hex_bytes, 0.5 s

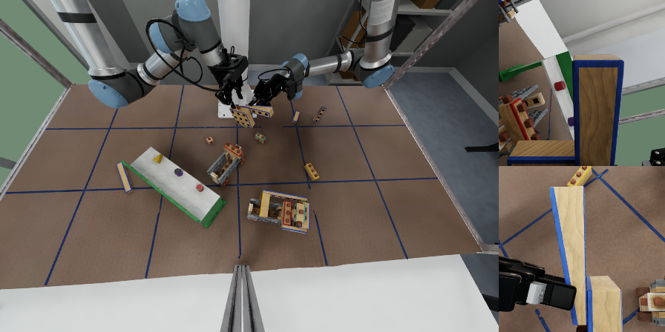R -31 473 517, 35 93 -5, -52 15 -84, 54. L 37 496 516, -70 23 -68, -35 -94 4, 31. Camera 809, 4 91 42, 100 -5 0

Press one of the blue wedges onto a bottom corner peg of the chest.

8317EC6A98008008006358726C57598CB7FB76EFF3
